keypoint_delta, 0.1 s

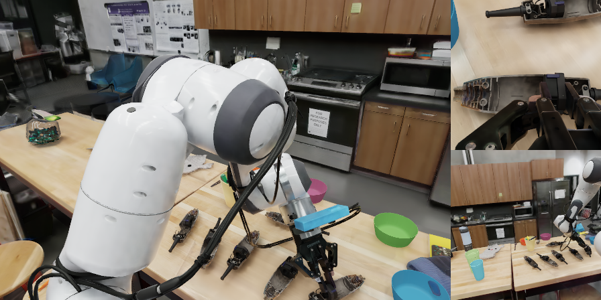R 222 632 525, 29 71 -64, -91 1 -41, 21. Camera 676, -2 43 90, 100 4 0

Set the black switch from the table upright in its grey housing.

R502504502481501491519501509
